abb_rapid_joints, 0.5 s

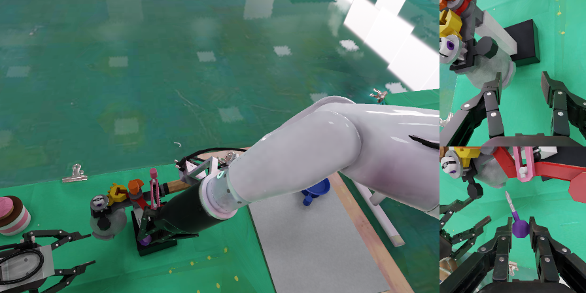R joints 104 -60 -91 77 98 51 -36, 460 10 218, 18 54 -82, -19 -80 -57, 21. L joints -65 38 57 -70 -115 -45 -162, 471 140 175, 40 -63 -67, -90 -12 -43, 49. Camera 220 -48 763, 63 -19 -75, -20 -98 7
T_ROB_R: MoveAbsJ [103.5,-59.7,-91.2,77.3,98.0,50.7,-35.7], vmax, fine, tool0;
T_ROB_R: g_MoveTo 21.3;
T_ROB_L: MoveAbsJ [-65.4,38.3,57.4,-69.8,-114.7,-44.6,-162.1], vmax, fine, tool0;
T_ROB_L: g_MoveTo 49.1;

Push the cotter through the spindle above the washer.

T_ROB_R: MoveAbsJ [102.6,-65.7,-89.4,72.3,99.9,48.5,-32.5], vmax, fine, tool0;
T_ROB_R: g_MoveTo 7.2;
T_ROB_L: MoveAbsJ [-65.5,38.2,57.8,-69.7,-115.0,-44.3,-162.0], vmax, fine, tool0;
T_ROB_L: g_MoveTo 50.4;
